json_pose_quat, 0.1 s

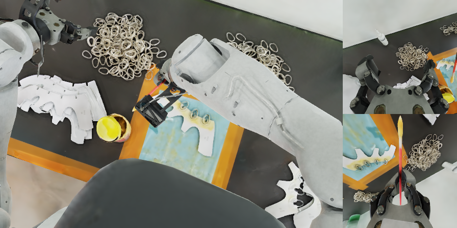R 408 118 118, 1 33 -94, 33 89 31, 5. L 453 362 208, 77 -18 -61, -24 -97 -2, 120. Camera 181 7 1038, 16 7 -98, 38 -92 0
{"right": {"position": [0.408, 0.118, 0.118], "rotation": [0.025, -0.164, -0.972, -0.166], "gripper": 0.005}, "left": {"position": [0.453, 0.362, 0.208], "rotation": [0.046, 0.890, -0.113, 0.440], "gripper": 0.120}}

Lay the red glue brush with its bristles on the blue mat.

{"right": {"position": [0.385, 0.070, 0.113], "rotation": [0.053, -0.282, -0.946, -0.153], "gripper": 0.000}}
